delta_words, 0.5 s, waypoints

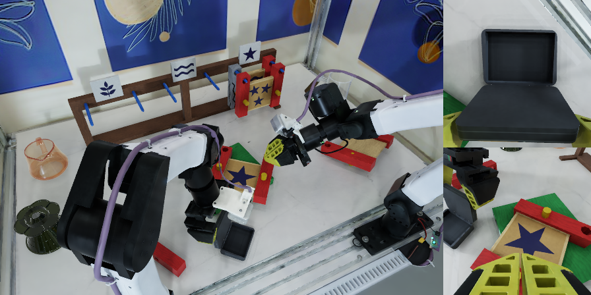R 118 563 532, -86 48 -15, -20 -5 98, 0. L -6 629 391, 26 96 -10, -35 0 -94, 82. Camera 693, 0 70 71, 100 0 0

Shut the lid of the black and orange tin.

R right 0 tipaway 0 L right 5 up 1 away 1 tipaway 7 ccw 2 tipleft 20 close 5
